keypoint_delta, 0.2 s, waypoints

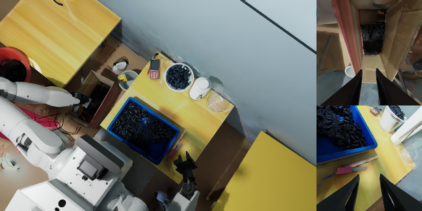R 160 1360 -74, -10 61 79, 82 -40 42, 44. L -459 1582 271, 6 99 12, -88 0 48, 30. Camera 1962, 1 99 15, 100 -1 0

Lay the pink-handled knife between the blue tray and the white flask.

R500483508504527465488534477 L501495502497501502506500498
